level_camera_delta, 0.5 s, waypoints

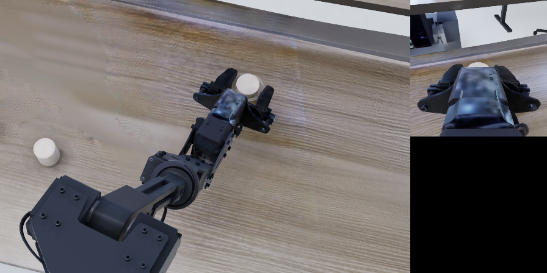R 53 756 373, 43 36 83, 89 0 -47, 41. Camera 836, 0 93 38, 100 0 0

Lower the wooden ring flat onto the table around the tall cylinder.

R499555500498498500494
